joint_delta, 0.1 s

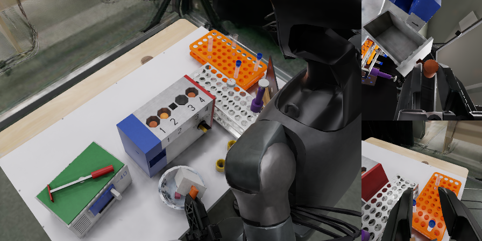R joints 17 -57 -29 -20 53 19 40, 259 -250 243, 79 49 -38, 52 -86 -2, 29. L joints 30 24 17 22 -82 72 -79, 76 182 135, 90 -40 16, 11 57 82, 16. Camera -75 345 773, 41 -36 -84, -66 -75 0

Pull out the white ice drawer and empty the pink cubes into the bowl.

R500500500500500500500501 L549505552405453508565484
